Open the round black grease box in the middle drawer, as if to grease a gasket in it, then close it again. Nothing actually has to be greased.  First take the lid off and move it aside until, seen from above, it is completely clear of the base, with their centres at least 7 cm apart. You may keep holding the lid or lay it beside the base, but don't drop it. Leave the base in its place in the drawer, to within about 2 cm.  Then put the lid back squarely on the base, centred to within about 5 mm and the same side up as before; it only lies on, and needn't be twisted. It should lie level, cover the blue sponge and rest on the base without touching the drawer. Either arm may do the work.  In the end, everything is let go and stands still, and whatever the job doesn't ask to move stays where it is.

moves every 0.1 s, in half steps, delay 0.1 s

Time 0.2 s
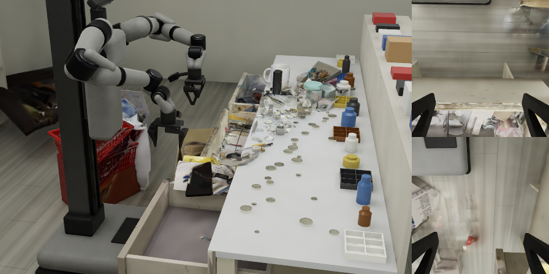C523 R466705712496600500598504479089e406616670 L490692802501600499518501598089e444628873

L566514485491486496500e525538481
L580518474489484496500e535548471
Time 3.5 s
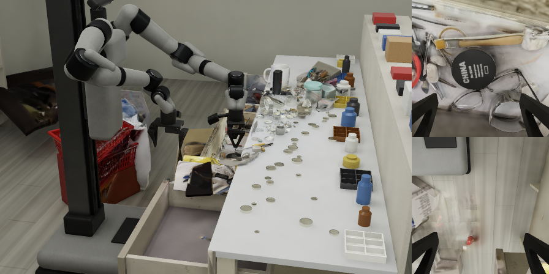C523 R466705712496600500598504479089e406616670 L529719754499600501500499600084e475645816

L500512490
L500518492
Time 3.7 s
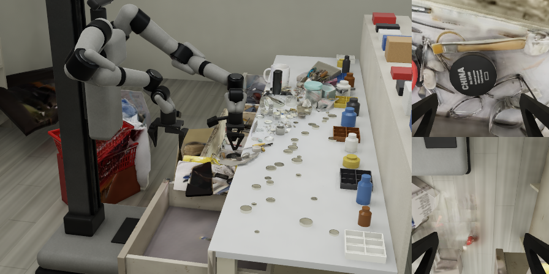C523 R466705712496600500598504479089e406616670 L529721754499600501500499600084e475645815

L498520492496498503500
L496520493
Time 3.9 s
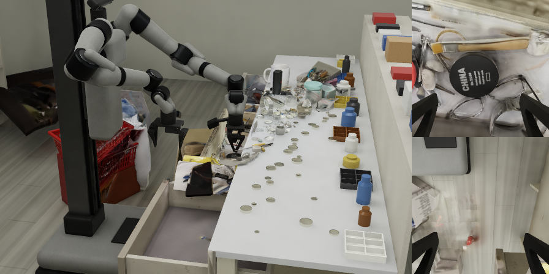C523 R466705712496600500598504479089e406616670 L529723753499600501499499600084e475646813

L496518493
L496514491
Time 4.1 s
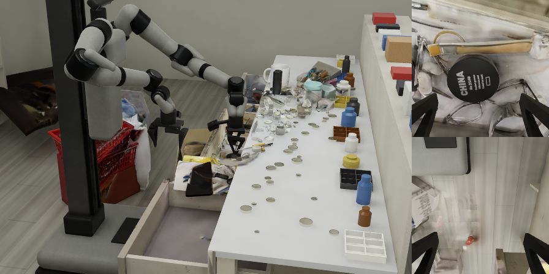C523 R466705712496600500598504479089e406616670 L529725753498600501498499600084e475646812

L496512493498500502500
L496512493
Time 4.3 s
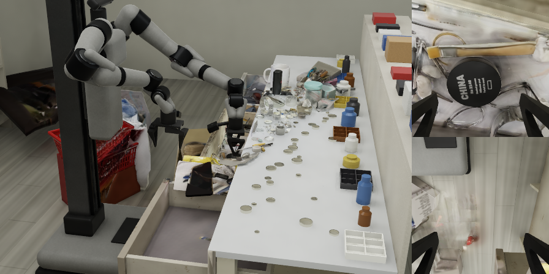C523 R466705712496600500598504479089e406616670 L529727753498600501498499600084e475647811

L496510493
L496510491496500501500
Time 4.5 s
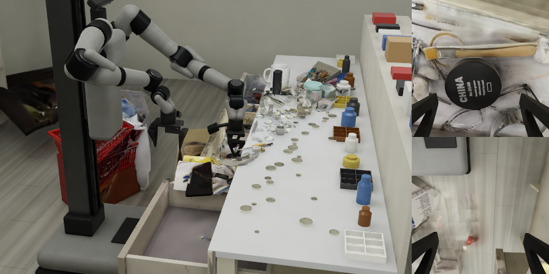C523 R466705712496600500598504479089e406616670 L529729753498600501498498600084e474648811

L499508494
L499508494
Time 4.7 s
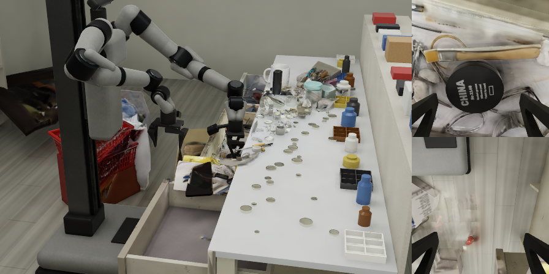C523 R466705712496600500598504479089e406616670 L528730753498600501498499600084e474648810

L499504494
L497506495
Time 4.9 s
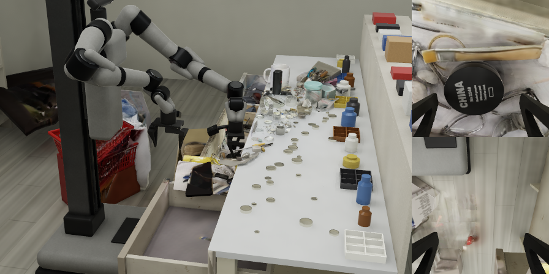C523 R466705712496600500598504479089e406616670 L528730753498600501497499600084e474648810

L499506494
L499510496
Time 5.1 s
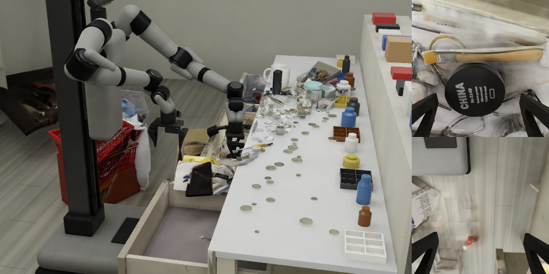C523 R466705712496600500598504479089e406616670 L529731753498600501497499600084e474648810

L497508495
L496508493
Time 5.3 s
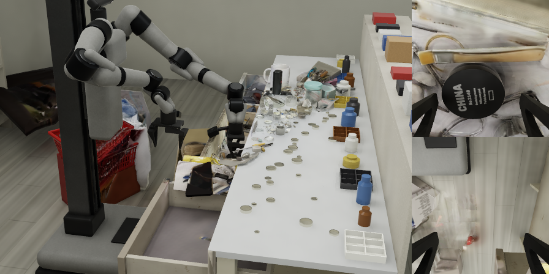C523 R466705712496600500598504479089e406616670 L529732753498600501497499600084e474649809

L496508493
L496506493
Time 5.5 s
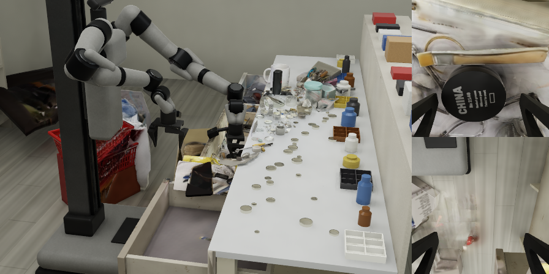C523 R466705712496600500598504479089e406616670 L529733753498600501497499600084e474649808

L496504493
L499504494
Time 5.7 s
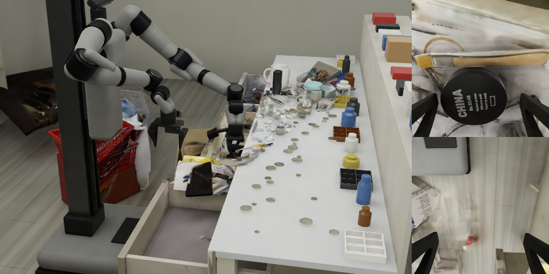C523 R466705712496600500598504479089e406616670 L529733753498600501497499600084e474649808

L497502495496500503495
L497500495496500503495
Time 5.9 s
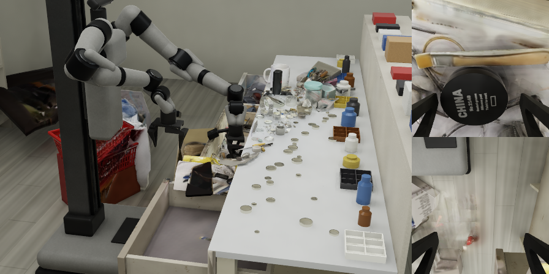C523 R466705712496600500598504479089e406616670 L529734753498600501497499600083e474649808

L497498495496500503490
L497498495498500502490
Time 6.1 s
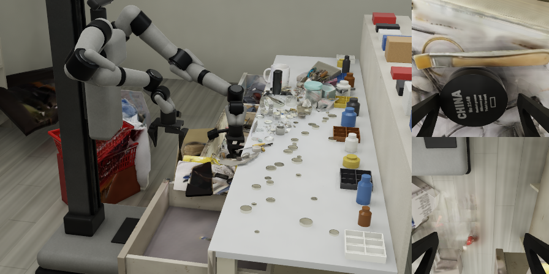C523 R466705712496600500598504479089e406616670 L529734753498600501497499600076e474649807

L497498495498500500490
L497498495498500500490
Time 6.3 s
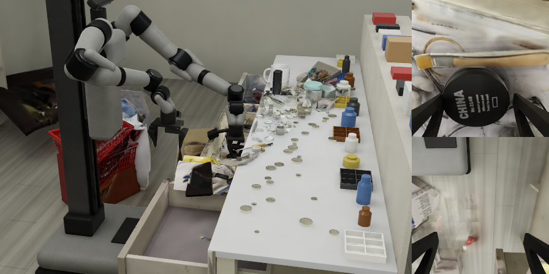C523 R466705712496600500598504479089e406616670 L529734753497600501497499600069e474649807

L500498498498500500490
L500502502500500500491
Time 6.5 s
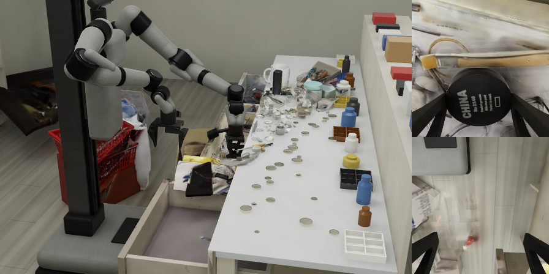C523 R466705712496600500598504479089e406616670 L528733752497600500497500600064e474649807

L500502502500500500492
L500502500500500500495
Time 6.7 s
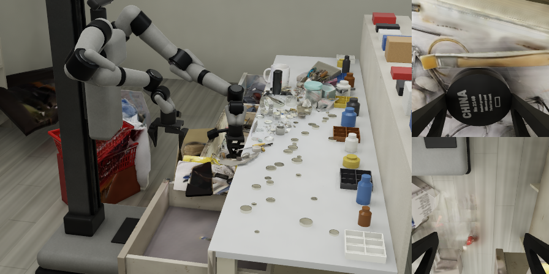C523 R466705712496600500598504479089e406616670 L528734752497600500497500600063e474649807

L500500500500500500505
hold
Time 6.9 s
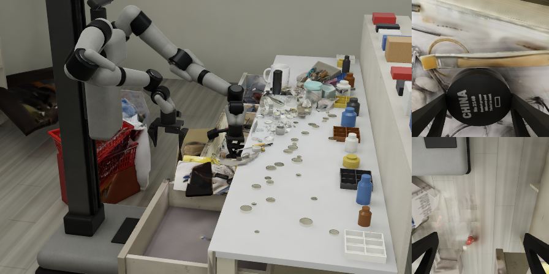C523 R466705712496600500598504479089e406616670 L528734752497600500497500600063e474649807

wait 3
L500488500
L500476500
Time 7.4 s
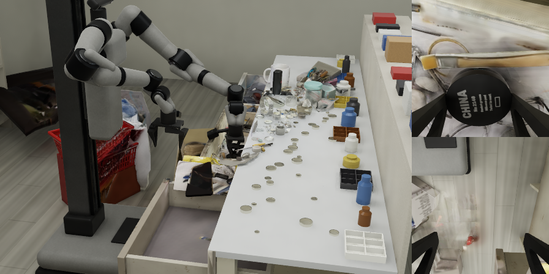C523 R466705712496600500598504479089e406616670 L528733752497600499497501600063e474649808

L496458478
L497442454
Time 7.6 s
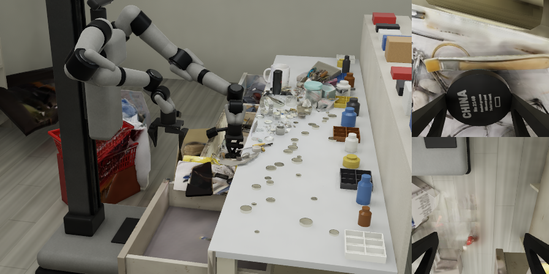C523 R466705712496600500598504479089e406616670 L527732752496600499497501600063e474649809

L492440432
L488442421
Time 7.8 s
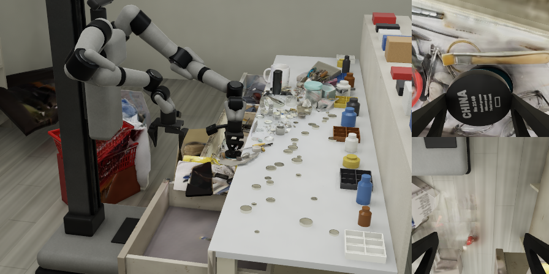C523 R466705712496600500598504479089e406616670 L527727747496600500496500600063e474648808

L486448419
L486448419
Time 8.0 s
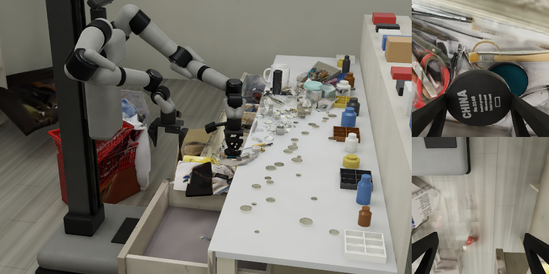C523 R466705712496600500598504479089e406616670 L526722740497600500497500600063e475646804

L492466449
L498482480e501482484
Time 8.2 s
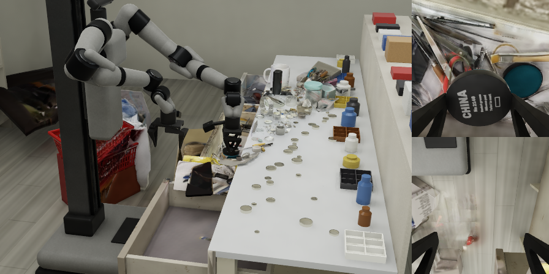C523 R466705712496600500598504479089e406616670 L523717731497600499499501600063e475644800

L504496501e501488496
L505498505
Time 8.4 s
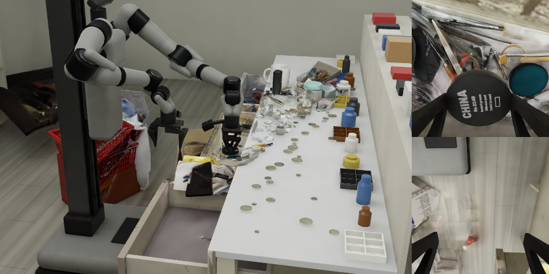C523 R466705712496600500598504479089e406616670 L523717731497600499498501600063e475643799

L502496502
hold
